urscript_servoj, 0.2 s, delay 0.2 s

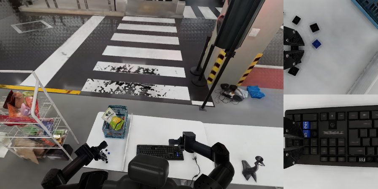R joints -69 -48 104 -84 -10 33 45, 450 -307 34, 4 0 -100, 100 5 4, 15. L joints -1 63 -28 -99 23 40 -32, 354 376 21, 23 -26 -94, -76 -65 0, 9. Camera -101 31 1332, 69 3 -72, 6 -100 2
servoj([-1.2060, -0.8314, 1.8090, -1.4657, -0.1774, 0.5785, 0.7813]) # right
rq_move(216) # right
servoj([-0.0244, 1.0972, -0.4869, -1.7279, 0.3933, 0.6962, -0.5503]) # left
rq_move(231) # left

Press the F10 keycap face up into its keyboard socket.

rq_move(176) # right
servoj([-0.0244, 1.0972, -0.4869, -1.7267, 0.3925, 0.6962, -0.5503]) # left
rq_move(255) # left
